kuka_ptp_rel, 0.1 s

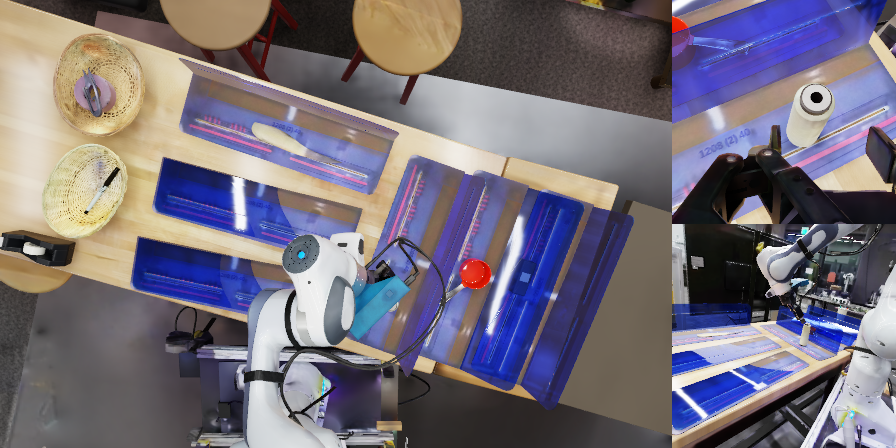R joints 9 -10 -21 -136 -34 99 -42, 333 -206 140, -46 -44 -77, -70 71 1, 64. Camera 650 -110 1101, -16 0 -99, 0 -100 0

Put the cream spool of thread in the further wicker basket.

PTP_REL {A1 -0.39, A2 0.12, A3 -0.29, A4 -0.77, A5 -0.51, A6 1.00, A7 0.10}
GRIP(63.6)
